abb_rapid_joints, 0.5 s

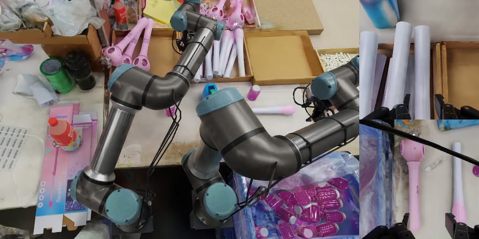R joints 23 -87 99 -98 -88 23, 318 -563 249, -1 8 -100, 100 -1 -1, 59. L joints 61 -33 37 -85 -95 -28, 759 -124 104, -18 0 -98, 0 100 0, 41. Camera -120 12 1146, 43 -5 -90, -6 -100 3
T_ROB_R: MoveAbsJ [22.5,-86.6,98.8,-97.6,-88.4,23.2], vmax, fine, tool0;
T_ROB_R: g_MoveTo 58.7;
T_ROB_L: MoveAbsJ [61.0,-32.9,36.9,-85.2,-95.0,-28.2], vmax, fine, tool0;
T_ROB_L: g_MoveTo 40.6;

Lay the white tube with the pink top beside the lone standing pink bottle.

T_ROB_R: g_MoveTo 58.3;
T_ROB_L: MoveAbsJ [60.9,-33.1,42.8,-91.1,-95.0,-28.3], vmax, fine, tool0;
T_ROB_L: g_MoveTo 40.2;
